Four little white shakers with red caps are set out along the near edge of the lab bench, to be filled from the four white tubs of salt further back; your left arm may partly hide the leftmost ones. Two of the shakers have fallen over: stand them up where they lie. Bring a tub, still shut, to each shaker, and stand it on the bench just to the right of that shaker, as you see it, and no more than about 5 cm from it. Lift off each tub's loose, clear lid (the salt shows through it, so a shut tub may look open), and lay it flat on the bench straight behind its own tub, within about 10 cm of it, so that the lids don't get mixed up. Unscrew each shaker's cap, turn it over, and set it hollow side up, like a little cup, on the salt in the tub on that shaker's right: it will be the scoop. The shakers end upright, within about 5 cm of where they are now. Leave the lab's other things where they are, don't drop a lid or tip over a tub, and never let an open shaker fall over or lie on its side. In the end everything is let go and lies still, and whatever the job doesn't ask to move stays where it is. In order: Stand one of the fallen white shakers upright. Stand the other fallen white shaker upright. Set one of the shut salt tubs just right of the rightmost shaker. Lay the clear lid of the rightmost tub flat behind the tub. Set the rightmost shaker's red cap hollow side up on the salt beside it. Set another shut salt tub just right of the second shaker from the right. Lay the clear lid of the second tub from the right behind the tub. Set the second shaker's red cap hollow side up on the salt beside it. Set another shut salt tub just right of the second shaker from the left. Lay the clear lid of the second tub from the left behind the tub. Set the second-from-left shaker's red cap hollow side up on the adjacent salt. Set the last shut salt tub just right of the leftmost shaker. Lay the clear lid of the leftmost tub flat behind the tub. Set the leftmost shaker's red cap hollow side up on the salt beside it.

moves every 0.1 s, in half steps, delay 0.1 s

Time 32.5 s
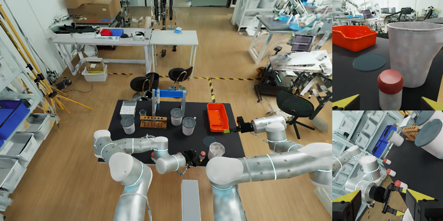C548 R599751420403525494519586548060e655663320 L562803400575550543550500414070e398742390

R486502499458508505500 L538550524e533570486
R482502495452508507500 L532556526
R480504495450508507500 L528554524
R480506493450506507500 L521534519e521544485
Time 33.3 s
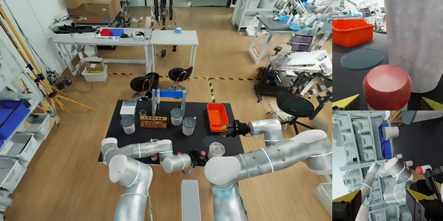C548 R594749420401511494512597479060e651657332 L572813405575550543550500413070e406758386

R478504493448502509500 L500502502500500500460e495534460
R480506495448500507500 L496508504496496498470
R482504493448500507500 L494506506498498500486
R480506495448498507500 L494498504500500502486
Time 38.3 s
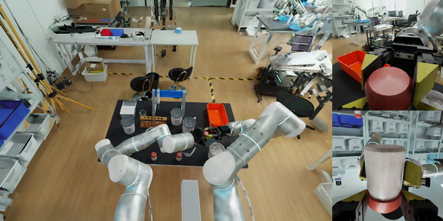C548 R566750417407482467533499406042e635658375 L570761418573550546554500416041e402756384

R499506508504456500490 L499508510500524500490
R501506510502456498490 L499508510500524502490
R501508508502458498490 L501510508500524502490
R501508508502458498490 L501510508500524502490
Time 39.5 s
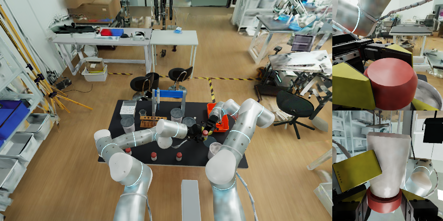C548 R567749417447482417584501446042e621675399 L571763418586549513515499401041e399742391

R504492502 L498510500e500496502
R504496502 L498508500e500494504
L500506500
L500506498
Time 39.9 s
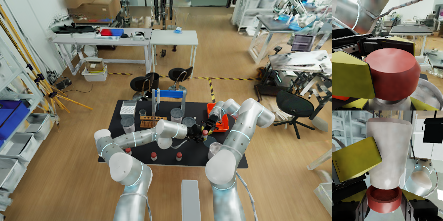C548 R566748417447482417584501446042e621674398 L571764419586549513516500401041e399741392

L498506498
L498506500
hold
hold
hold
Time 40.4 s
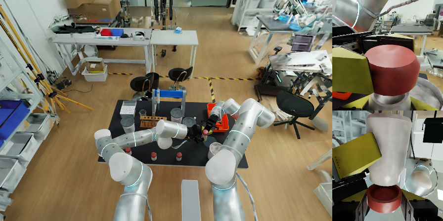C548 R567748417447482417584500446042e622674398 L571765419586550513516499401041e399741392

hold
R509500509504502502490 L496504498
R515498519506504504490 L492510499
R527504520523514515490 L490520493500496500490
R535512516540522526490 L489528487500492502490
R538512502556528537490 L495534480500490502490
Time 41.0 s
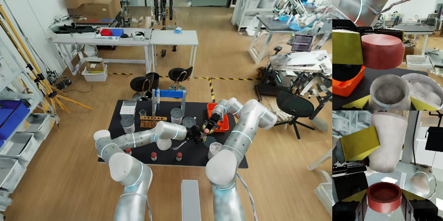C548 R570749420443488419580514442042e626675394 L569768418585550515518500402041e398742390

R533514488567532542490 L500532476500488500490
R531508478571528544490 L502532472500488500490
R530508474575524541490 L500532472500488500490
R527508478577520539490 L500532472500488500490
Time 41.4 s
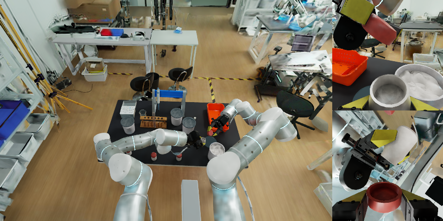C548 R577755418429508430558563449042e643673374 L569775414583551523527500404041e398747387

R527506476578518535490 L500532472500486500490
R527508476582514531490 L502532472500486500490
R526510474584510527490 L502530470498488498490
R521512477584506523490e535522357 L502530472498488498490
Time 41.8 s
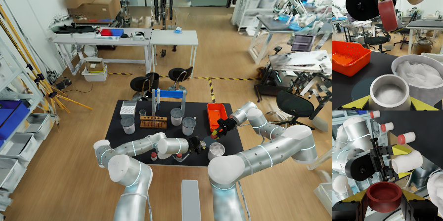C548 R584760415419528449536593494042e656675347 L569783410580551532537501407041e398756379

R517516477583502519490e525530358 L500534474498486500490
R510522475585498513490 L503534478500486498490
R507524478587496511490 L503534484500486498490
R507522478584492505490 L501542490498486500490
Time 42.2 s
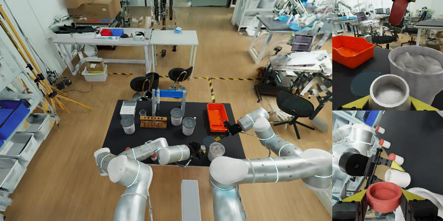C548 R588767412415545471525581553042e661682319 L569790407576551540546501411041e399766369

R507524478584490501490e488546367 L504540494498486498490
R507522480584488495490e478542373 L504542496498486498490
R506526476582486491490 L502546498498484500490
R503518480567488490490 L502540498498486500490e520544433
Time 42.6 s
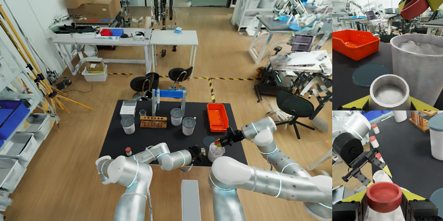C548 R591774409419558496518532593042e659691295 L570798406572550548555501416041e402774359

R501514484556492490490 L502532496498490498490e520540435
R499504490530494496490 L500520498498494498490
R496496494506500502490e493496486 L498510500
R498496502e500488502
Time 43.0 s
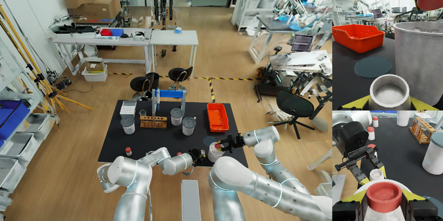C548 R592777406422562510513500599042e654699280 L570804405570550551560500420041e405780350

R496500498
R494500498
R494500500
R496500500
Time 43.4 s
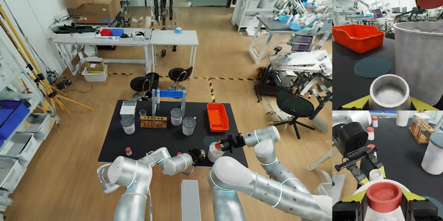C548 R592777406422562510513500599042e654698280 L570803405570550551560500420041e405780350

hold
hold
hold
R496508500 L502506500
R494518500 L504514500
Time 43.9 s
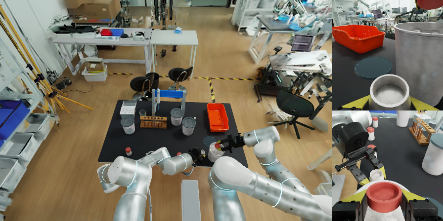C548 R591777406422562510513500599042e654698280 L570803406570550552560500420041e406781350

R488536501 L506530500
R486550501 L510542497e520524467
R488548501e509508521 L508540497e521526459
R494542500e509500521 L502540494
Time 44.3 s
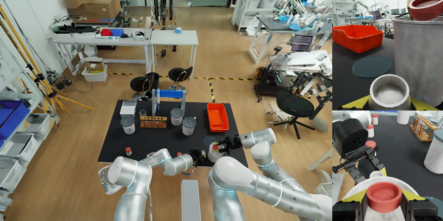C548 R589784407422561511513499599042e655701282 L572807406570549552559501419041e408783348

R498530496 L498528496
R500520496 L500516498
R504510500500500500514 L500506498500500500529e514516463
R504504502500500500508 L500504498500500500529e515518453
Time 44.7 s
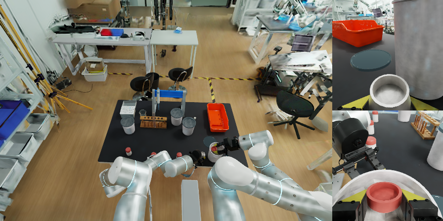C548 R588789406422561510512500599043e656702284 L572811406570549552559501419045e410785344

R504502502 L498508496494498498520
Re502490504 L496508500
Re502488504 L498502502
R504502498
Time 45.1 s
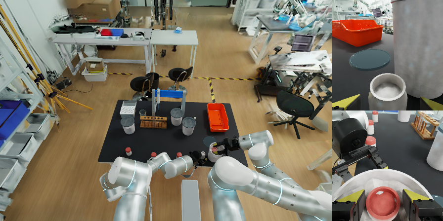C548 R588789407421561510512500599050e656701285 L572812406570550552560500420068e411787339

R504486500 L490490493e501506460
R506470500 L481482485e496504444
R508452499 L470468472
R508442499 L462456468
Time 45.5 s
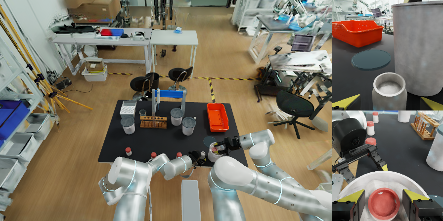C548 R589786406422561509512500599050e656699285 L569810404570550551559500419068e410787333

R506456502e494452496 L468456474
R504472502e496460502 L481464481e493494448
R498490496 L491482489e503502456
R494498496 L496496492
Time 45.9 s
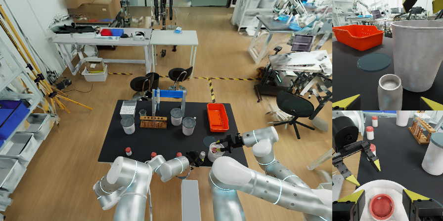C548 R590778407422562510513500599050e655692284 L564803400570550551559501419068e406784327

R496500498
L500496500
L500496500
L502496498
hold
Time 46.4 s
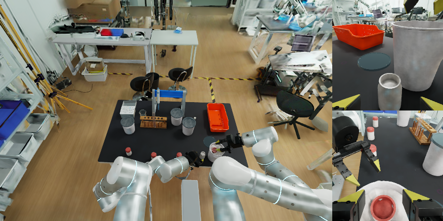C548 R590778406422561510512500599050e655692284 L564803400570550551560500420068e406784324

hold
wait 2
R495494516500498496525 L498482502
R492490531502494494525 L498464504
R482482561503484490514 L489426519498500504508e500500502
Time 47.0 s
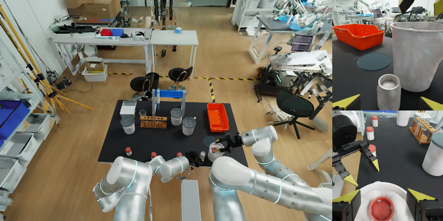C548 R589778408422562509512500599067e656691287 L564801399570550551559499420068e406784324

R477480586505480486500 L482400529497502508508e499500518
R469480606507474482500 L473374548496502506505
R465484612505472482500e520468665 L466372560499502510500
R461490615505470482500e507468674 L455394581499502512500
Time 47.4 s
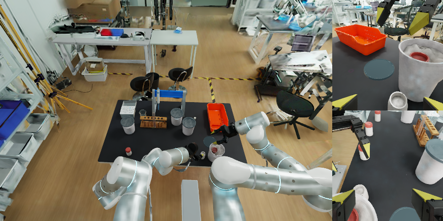C548 R584774424428569501498497600075e661687308 L559786405566559546558498419076e406784329

R461498617505470482500 L452412593499504512500e488478603
R461500617505472484500 L441450614497502512500e480468597
R464500621503472484500 L436474624497502514500
R464500621503472486500 L430498631495500516500
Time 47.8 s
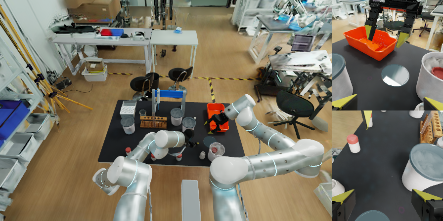C548 R577774445438577489477496597075e659683340 L550773421563567540554499416076e404780346

R462502625503472486500 L430500633493498514500
R461510619503472486500e426484653 L432510627491498515500
R461516619503474486500e415488648 L434518626493500514500e484456567
R466522600499478488500 L445526606493500512500e486458557
